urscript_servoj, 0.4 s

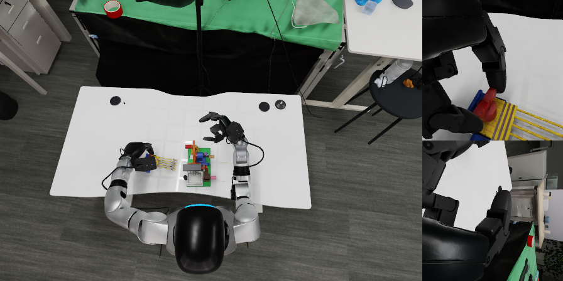R joints -36 -5 -8 12 0 23 32, 362 -7 257, -19 98 -3, 96 19 19, 60, tips 1 49 136, -2 120 131, -42 45 65. L joints -25 57 -41 35 7 -16 -2, 307 249 67, -9 -22 -97, -96 29 2, 36, tips 13 -62 127, 11 -107 133, -36 -43 61. Camera -3 -33 1091, 36 0 -93, -2 -100 0
servoj([-0.6240, -0.0813, -0.1365, 0.2074, 0.0086, 0.4085, 0.5502]) # right
rq_move(102) # right
set_thumb([0.001, 0.049, 0.136]) # right
set_index([-0.002, 0.120, 0.131]) # right
set_middle([-0.042, 0.045, 0.065]) # right
servoj([-0.4404, 1.0014, -0.7185, 0.6169, 0.1265, -0.2873, -0.0294]) # left
rq_move(160) # left
set_thumb([0.013, -0.062, 0.127]) # left
set_index([0.011, -0.107, 0.133]) # left
set_middle([-0.036, -0.043, 0.061]) # left

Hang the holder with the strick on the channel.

rq_move(87) # right
set_thumb([0.001, 0.050, 0.136]) # right
set_index([-0.002, 0.119, 0.131]) # right
servoj([-0.3386, 1.0286, -0.6661, 0.3299, 0.0543, 0.1145, 0.0257]) # left
rq_move(255) # left
set_middle([-0.036, -0.043, 0.060]) # left
